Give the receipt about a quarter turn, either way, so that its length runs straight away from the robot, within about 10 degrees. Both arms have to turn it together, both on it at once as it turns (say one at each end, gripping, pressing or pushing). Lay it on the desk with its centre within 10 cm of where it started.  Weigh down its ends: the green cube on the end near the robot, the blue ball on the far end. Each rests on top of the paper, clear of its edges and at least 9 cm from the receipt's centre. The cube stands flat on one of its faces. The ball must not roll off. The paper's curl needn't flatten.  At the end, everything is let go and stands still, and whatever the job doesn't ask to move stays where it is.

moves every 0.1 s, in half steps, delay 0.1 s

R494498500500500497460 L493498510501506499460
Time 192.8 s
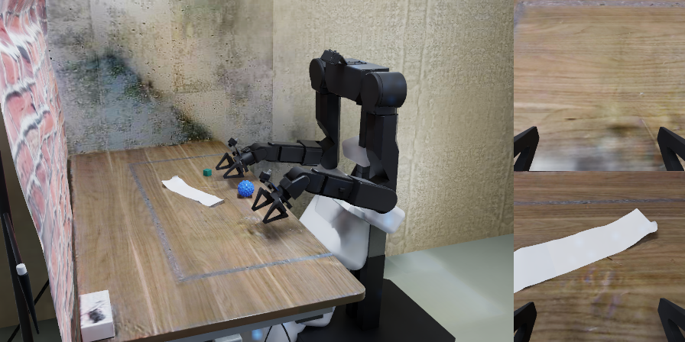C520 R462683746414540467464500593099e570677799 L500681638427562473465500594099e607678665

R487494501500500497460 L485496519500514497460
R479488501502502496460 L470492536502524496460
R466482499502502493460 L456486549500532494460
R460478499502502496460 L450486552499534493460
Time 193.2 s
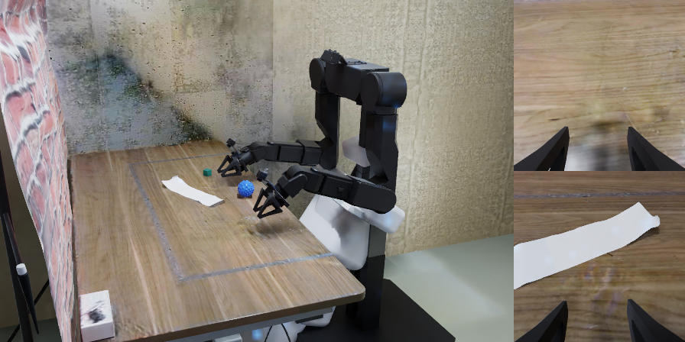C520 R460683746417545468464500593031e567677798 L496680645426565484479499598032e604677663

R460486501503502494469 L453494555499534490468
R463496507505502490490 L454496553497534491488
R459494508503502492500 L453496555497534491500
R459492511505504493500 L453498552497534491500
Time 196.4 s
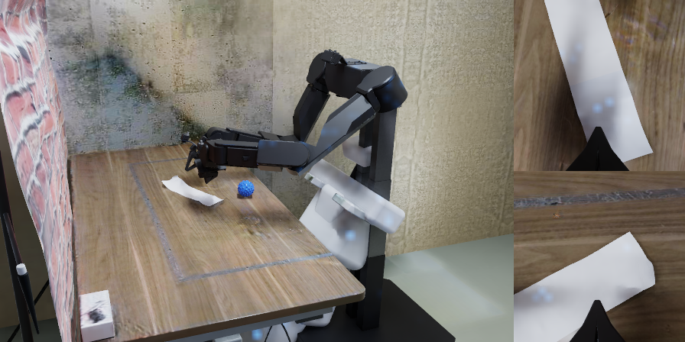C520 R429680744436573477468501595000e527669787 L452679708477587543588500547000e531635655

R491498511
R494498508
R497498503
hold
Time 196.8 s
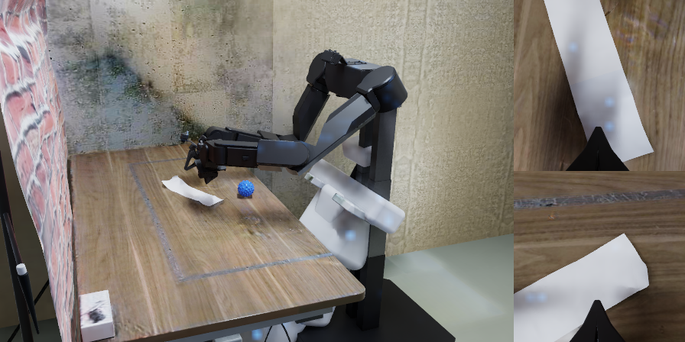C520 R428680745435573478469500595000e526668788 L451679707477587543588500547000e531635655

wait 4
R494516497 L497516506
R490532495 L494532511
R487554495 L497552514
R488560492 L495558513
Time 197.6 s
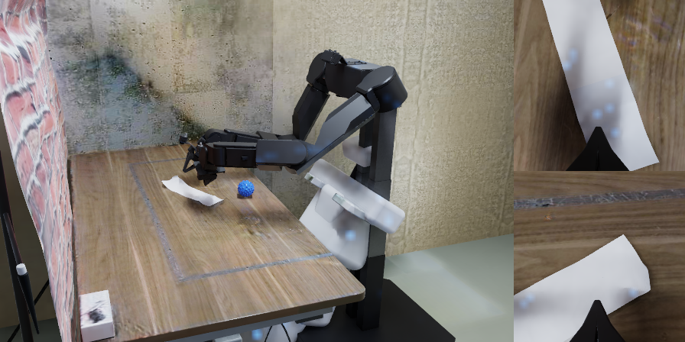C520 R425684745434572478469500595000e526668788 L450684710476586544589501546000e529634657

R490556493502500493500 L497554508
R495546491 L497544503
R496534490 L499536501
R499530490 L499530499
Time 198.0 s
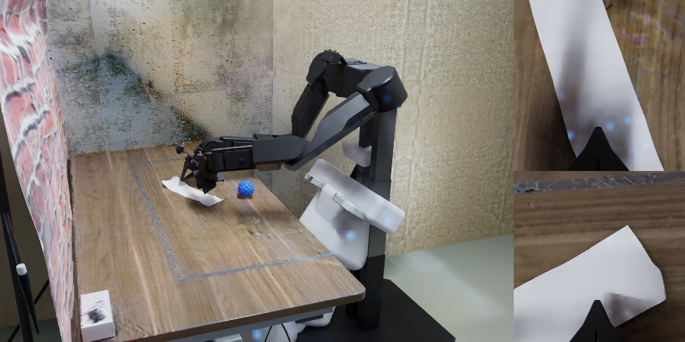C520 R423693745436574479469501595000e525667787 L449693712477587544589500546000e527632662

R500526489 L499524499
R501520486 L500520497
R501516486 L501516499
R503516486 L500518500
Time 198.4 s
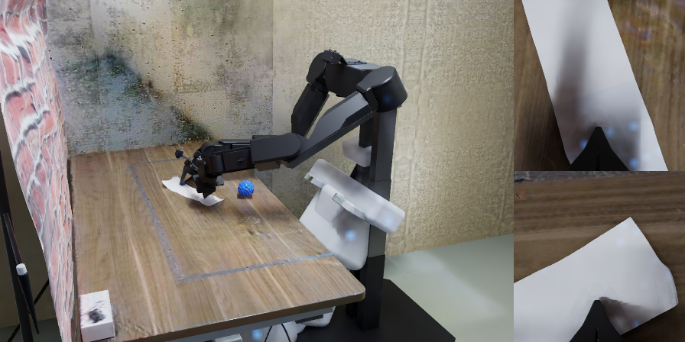C520 R422696745436574479470501595000e524667787 L449696713477587544589500546000e525630664

R505520487 L499518501e488482511
R506524489 L500516500
R509522489 L505516493
R512522489 L506514495
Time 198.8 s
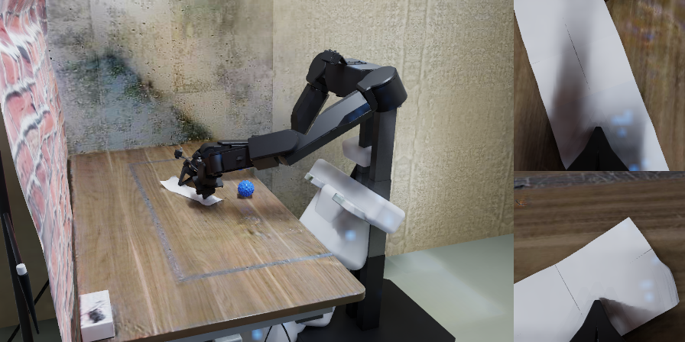C520 R421696745434572478470501595000e524667787 L448697714477587544589500546000e524628665

R512520489 L506512495
R510520490 L506512495
R512520492 L506512495
R513520491 L506512495
R509514492 L503510494
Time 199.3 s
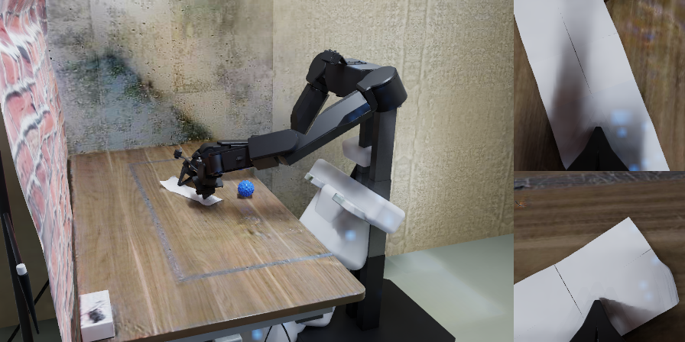C520 R420696745434572479469500595000e523667787 L448697714477587544589500546000e524627666

R509514492 L503508494
R509514492 L503508494
R509514492 L503508494
R509512492 L503508494
R509512492 L503508494
R509512492 L503508494
R509514492 L503508494
R507512493 L503508494
R507512493 L503508494
R503508489499496499500 L506504495500498500500
R498502486499492499500 L507502496503496500500
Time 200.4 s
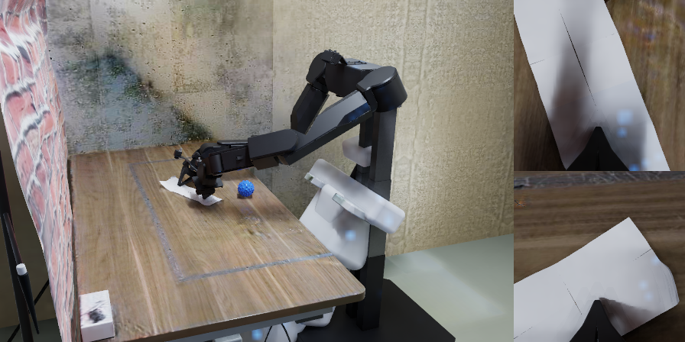C520 R420696744434572478469500595000e522666787 L448697713477587543589501546000e524629665

R485504475500486500500 L514502509510490502500
R473504471499480501500 L517504512511486503500
R464504468497476503500 L522506521515484505500
R459506473498476504500 L523504531515482505500
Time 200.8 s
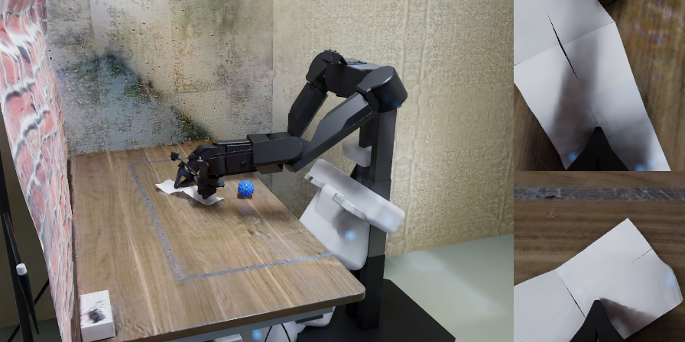C520 R416696735437570466454502589000e517662785 L448697714469586542583503555000e529636662

R460506474501476504500 L524502541517482506500
R466508469500476503500 L522502548517484506500
R474506464498474504500 L518502549517484506500e534544507
R477506464498474504500 L515504546515482508500e529538511
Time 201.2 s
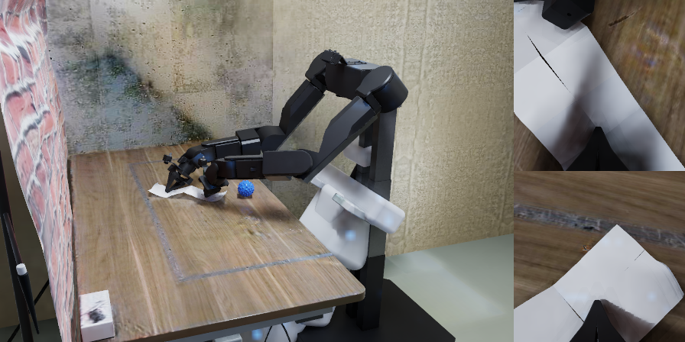C520 R410696724442565452437501578000e506653783 L449697719458580542573502569000e536645662

R483506467500474503500 L514504547512486508500
R488508470501476501500 L511504547512486508500
R494506476499480501500 L507504540510488505500
R501506480500484500500 L508506544510490505500
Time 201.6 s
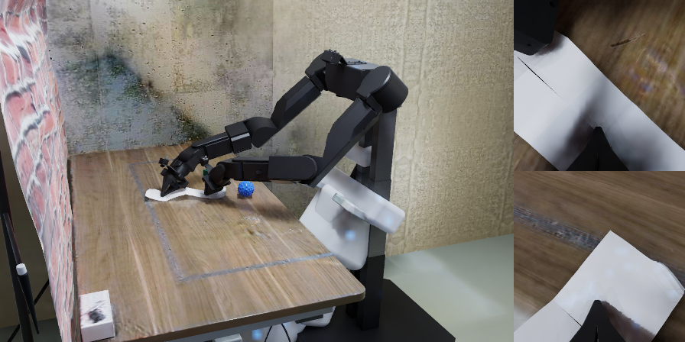C520 R408696715450562439423501564000e497644779 L449697724448575541563502577000e540650664

R503506489501490499500 L507506534508494503500
R503506489500494500500 L510506526507498499500e503504509
R506496489 L508496514e500500497
R507486490 L510488510
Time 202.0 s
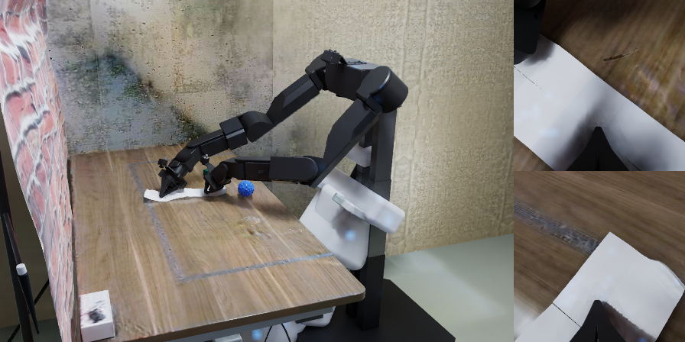C520 R407696714453563438421500561000e494639778 L448697728445573540560501580000e540652667

R506460492 L507460507
R502434493 L503434509
R490412495494500508500 L496414504505502506500
R479388495492500512500 L492410500507500507500
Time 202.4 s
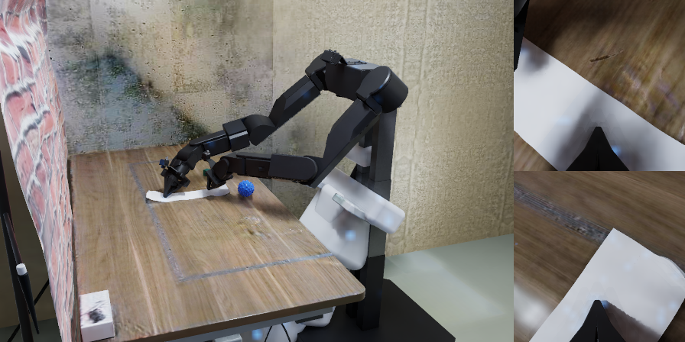C520 R412694712458568440420503559000e496643779 L452692730449576540562500579000e540651666

R477410499490502512500 L486432494507498507500
R474436505491502514500 L486454494507498507500e494486481
R484468512495502507500 L492476491506498503500e495488483
R484474515497504506500 L493482490
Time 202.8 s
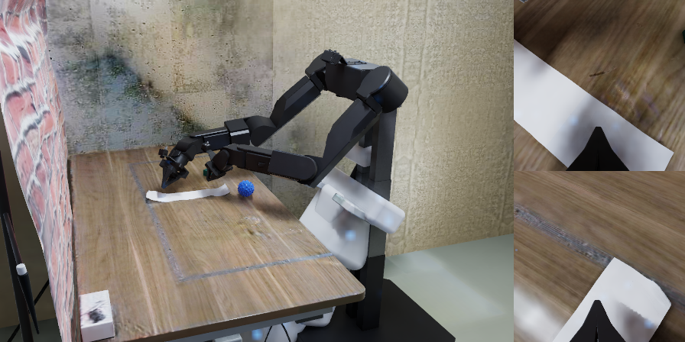C520 R411685710456565438419501559000e497644780 L450685730447575541561499580000e540650665

R484472515495504507500 L495480494
R485474514495502507500 L493480498
R488478514497502506500 L494482497
R490486510 L496490496
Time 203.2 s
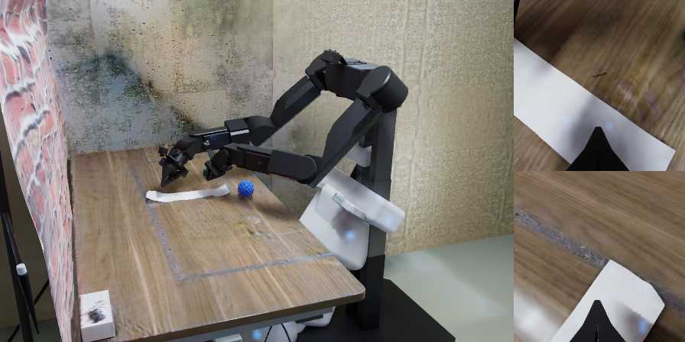C520 R409683712454564438420500560000e497644780 L450683730446574541561500579000e540650664

R496490501 L500496497
R499496499
R499496499
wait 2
R517492503500498500540 L509494483500500500540
R537488507501498499540 L520488468499500501540
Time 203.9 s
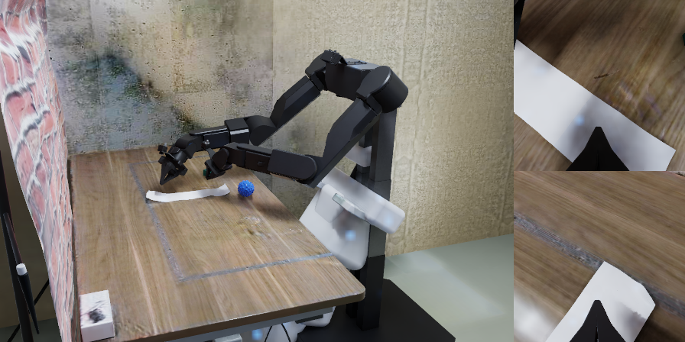C520 R410681712454563437420501560010e499646782 L450682729446573542561500579009e541650662

R555486512501498501540 L529488446499496501540
R565484514501496501540 L539492439503492500531
R566476515500496503540 L543496441503492500517
R563474515498496504538 L545496442504488502507
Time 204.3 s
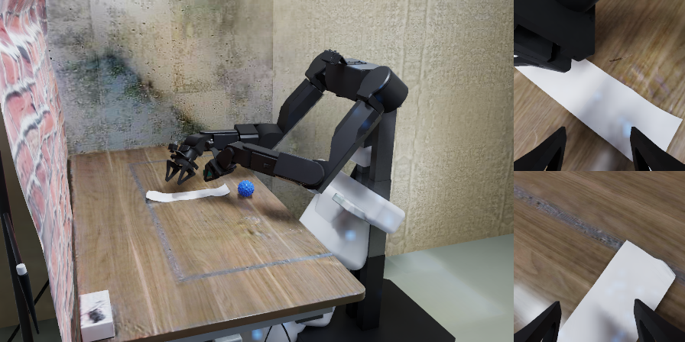C520 R423680715457565437418502558076e509656785 L456680717444573538558501581059e547653654

R566476515501496504521 L540492443504484502500
R567484517503496503508 L543492444504484502500
R567482514 L542494442503482503500
R567484517501498501500 L543496438503480503500
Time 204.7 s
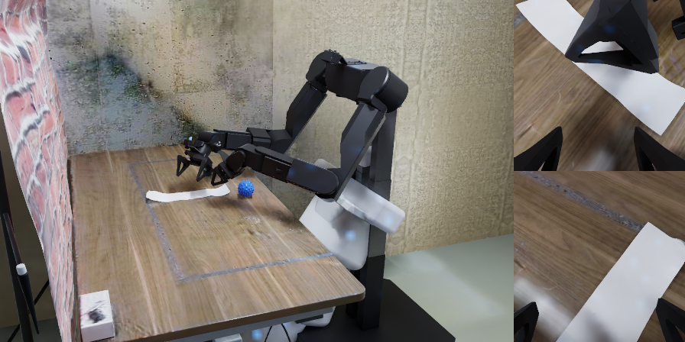C520 R436678718459566437417501556096e519663790 L463678704439572533547499588059e558657646

R569486515501496501500 L543498438500482503500
R569486515 L543498438500480503500
R569488515501496501500 L542496436500480503500
R572490515 L543498438501480501500
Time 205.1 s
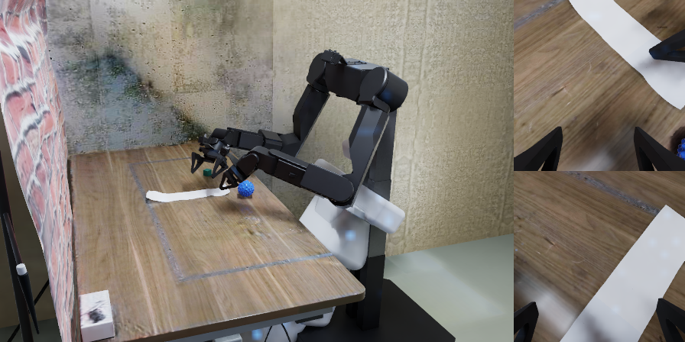C520 R451676721461567437416502554096e530669794 L471677692434571525535500594059e569660641

R569490515501496501500 L543498435500478503500
R572492515501496501500 L542498436500478503500
R569494515504496502500 L543500438500478503500
R570496514 L542500434500478503500
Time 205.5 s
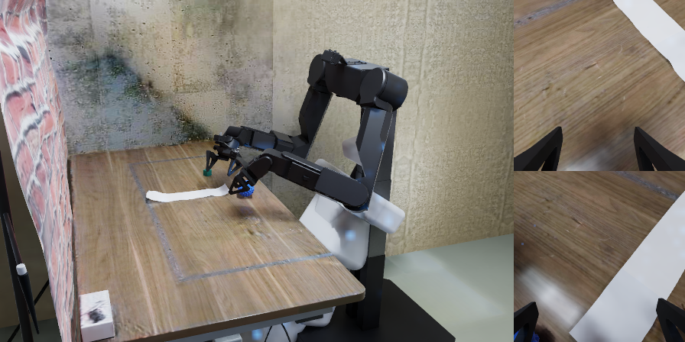C520 R465675724463568437414501552096e540672798 L478676679429569514520500598059e580662637

R569496512501496501500 L543500435500478503500
R570500514e548504534 L544500432500476503500e561512498
R563500512503496500500e541500536 L540500441500478503500e557512502
R559504511506494500500 L534502449501480501500
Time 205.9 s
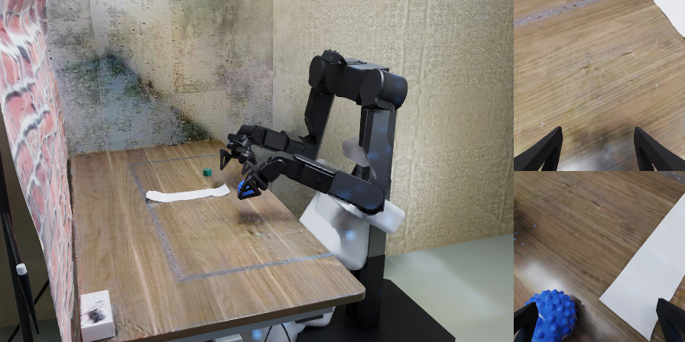C520 R477675728463569438414500551096e550674802 L486675666426567503504499600059e590664635

R554504496501494499500 L528502457500484500500
R545506496 L525502463499488501500
R537506493e515496519 L522504471497490500500
R529506493501496499500e506494519 L519506477499492499500
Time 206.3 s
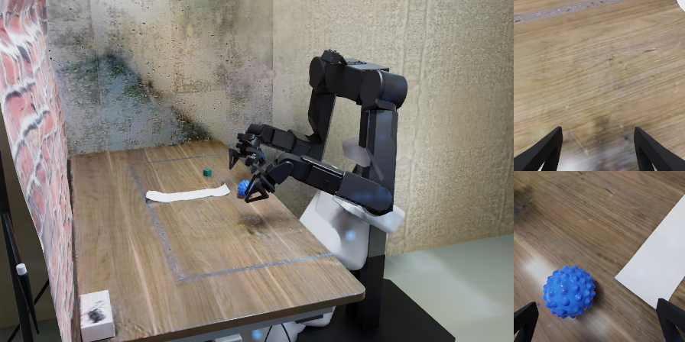C520 R484675729464569438414501551096e555674806 L490675659426567497496500600059e595664634

R526508495504492502500 L513504482500492500500
R521508497 L513504482500492500500
R523512495 L515506484499494499500
R523512495 L515506481499494499500
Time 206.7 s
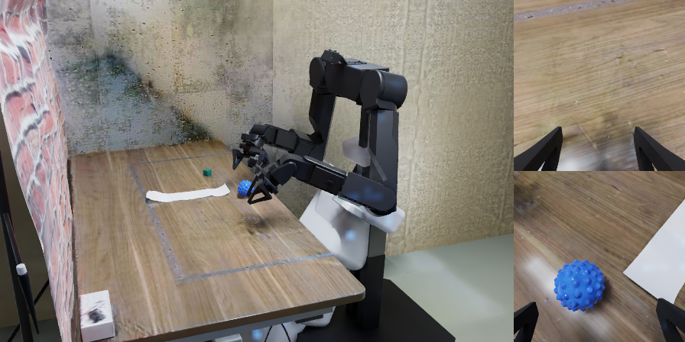C520 R488676729465569437413501550096e557673809 L492674657426567495492499600059e598664634

R521510494 L515506478497492500500
R521510494503496497500e499494514 L513506482499492499500
R516508494e495494513 L510506490
R510506496 L507504493
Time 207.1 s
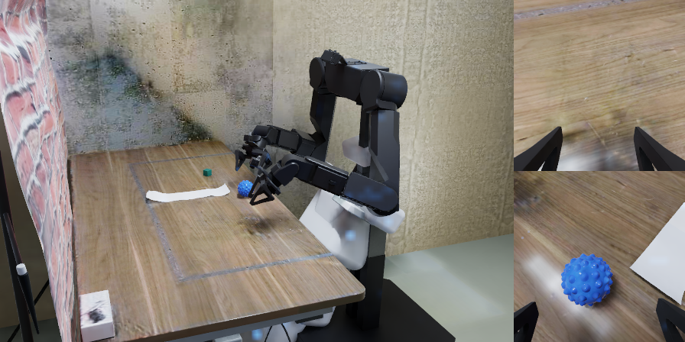C520 R490677730465571438413500549096e558673810 L493674654426566492489499599059e599664634

R507504493 L506506495
R509502492 L506506495
R509502492 L504506496
R509504492 L503504497
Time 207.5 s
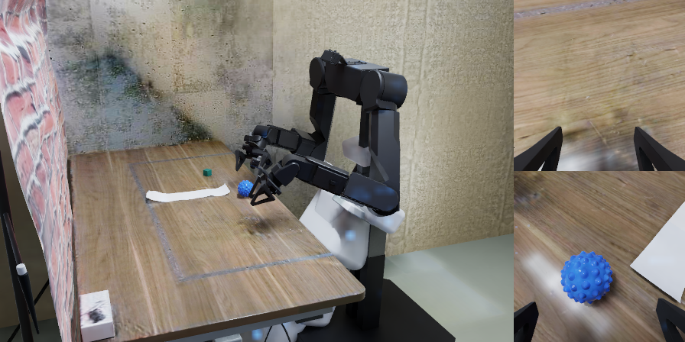C520 R490677730466571438413500549096e558673811 L493675654426567492489500599059e599664634

R506504495
R504502496
R503502497
hold
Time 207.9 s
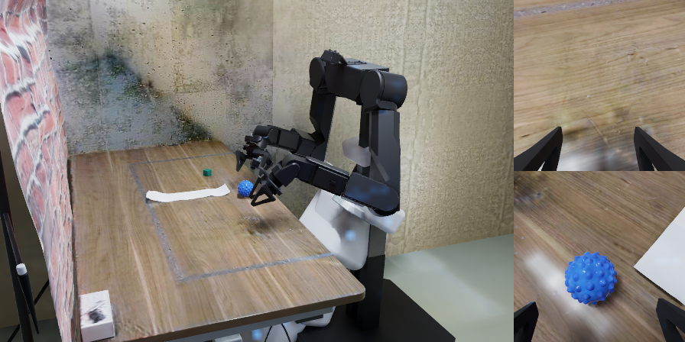C520 R491677729466571438412500548096e558673811 L494675654426567491488500599059e600664634

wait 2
R496520484
R493538471500498500500
R490554468
R489550467
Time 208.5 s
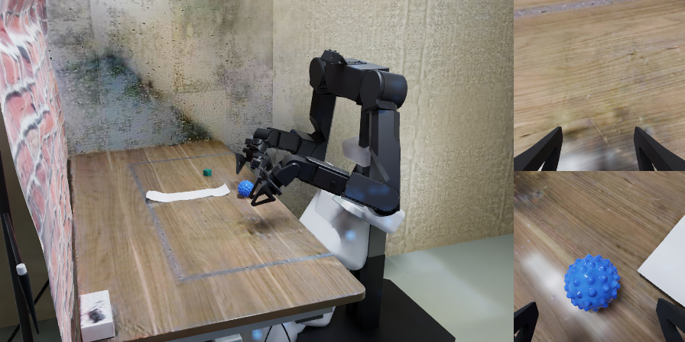C520 R490682726466571438412499547096e558673810 L494675654426567491488500599059e600664634

R490540471
R488530473
R488524478
R491520481499498499500
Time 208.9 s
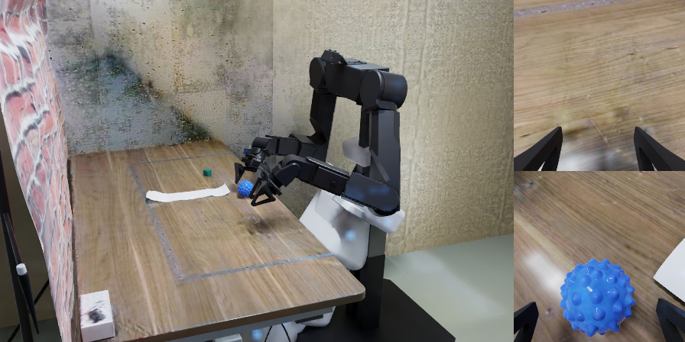C520 R489689722467571438412500547096e558674807 L494675654426567491488500599059e600664634

R492512486
R491512487
R489512485
R491516484
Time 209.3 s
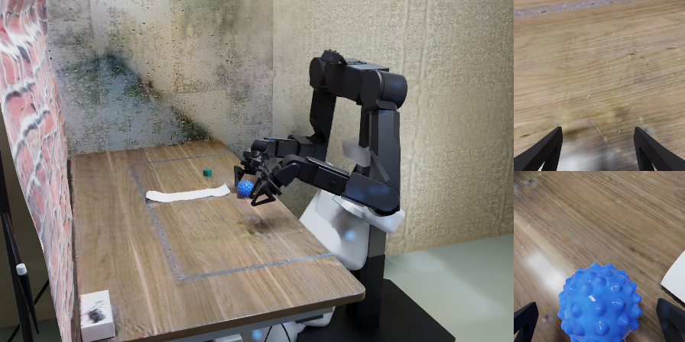C520 R489691721468571437411500546096e557674806 L494675654426567491488500599059e600664634

R491516484
R492512486
R492506488
R493504490
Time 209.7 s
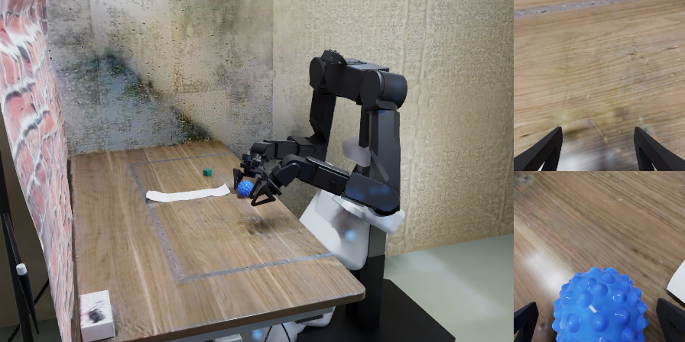C520 R488693720468571437411500546096e557675805 L494675654426567491488500599059e600664634

R493502490
R493502493
R495502491
R493502493
R495500494
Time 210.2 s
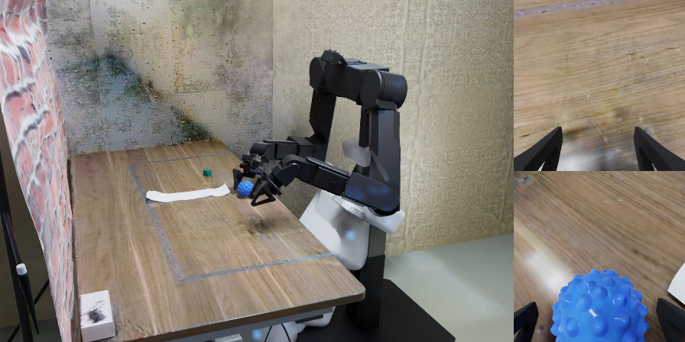C520 R488693719468571437411501546096e556675805 L494675654426567491488500599059e600664634

R497500497
hold
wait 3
R500500500500502500495
R499500499500500500495
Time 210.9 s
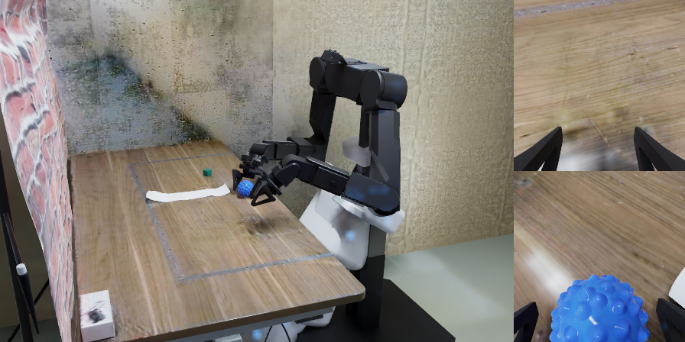C520 R487693719468571437411500546095e556675804 L494675654426567491488500599059e600664634

R501500499500500500492
R499500501500500500492
R500500500500500500492
R499500501500500500492
